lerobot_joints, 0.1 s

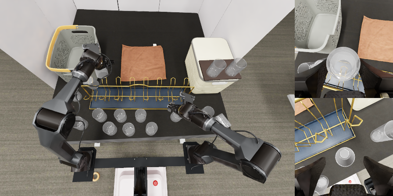R joints 39 74 -39 -24 54 77, 222 -232 140, 30 -16 -94, -45 -89 0, 97. L joints -17 108 -98 21 59 -34, 472 213 243, 52 15 -84, 17 -98 -7, 65. Camera 0 0 850, 40 -6 -92, -5 -100 4
{"right_j1.pos": 38.6, "right_j2.pos": 74.4, "right_j3.pos": -39.5, "right_j4.pos": -24.0, "right_j5.pos": 53.8, "right_j6.pos": 76.8, "right_grip.pos": 97, "left_j1.pos": -17.3, "left_j2.pos": 107.8, "left_j3.pos": -97.9, "left_j4.pos": 20.6, "left_j5.pos": 58.6, "left_j6.pos": -34.4, "left_grip.pos": 65}

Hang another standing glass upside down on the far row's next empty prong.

{"right_j1.pos": 37.8, "right_j2.pos": 76.9, "right_j3.pos": -35.7, "right_j4.pos": -26.1, "right_j5.pos": 47.9, "right_j6.pos": 79.4, "right_grip.pos": 97, "left_j1.pos": -17.8, "left_j2.pos": 106.4, "left_j3.pos": -89.7, "left_j4.pos": 22.9, "left_j5.pos": 52.2, "left_j6.pos": -38.4, "left_grip.pos": 54}
